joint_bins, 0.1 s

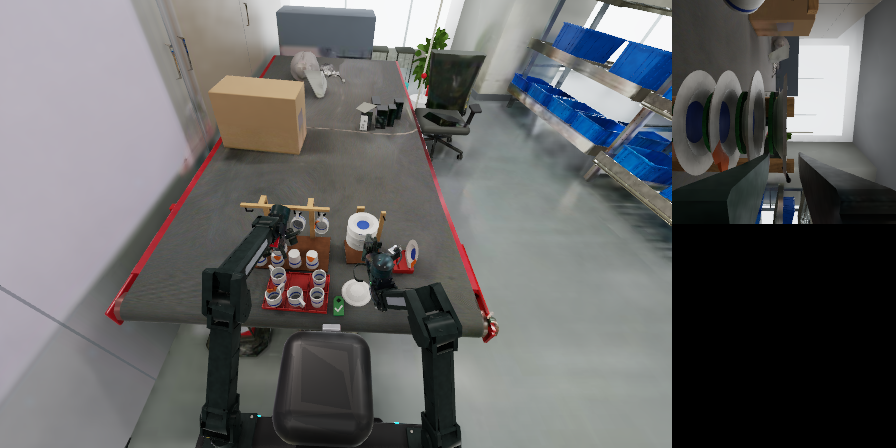R joints 18 122 65 59 10 89, 564 -94 203, 99 15 -2, 2 1 100, 24. L joints -10 128 113 -49 -12 -36, 538 229 154, 43 13 -89, -51 85 -12, 56. Camera -72 11 930, 69 1 -72, 6 -100 3

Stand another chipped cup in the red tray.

129 129 123 134 129 128 71 124 133 137 115 129 117 118
